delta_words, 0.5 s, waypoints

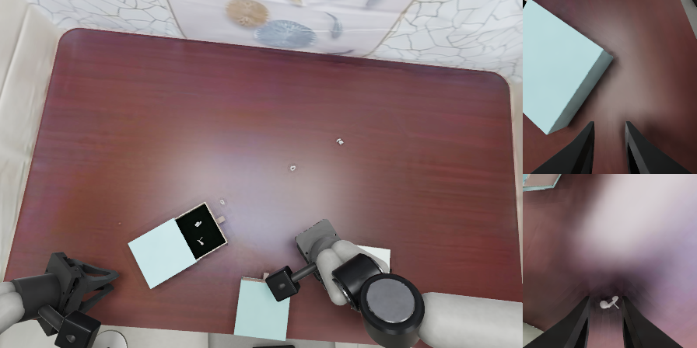R 130 578 -47, 0 100 0, -52 0 86, 23. L -241 535 -95, 53 85 3, -39 27 -88, 23. Camera 590, 4 98 18, 100 -4 0

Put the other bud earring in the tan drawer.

R up 1 tipaway 0 close 23 L up 2 away 2 tipaway 0 open 1
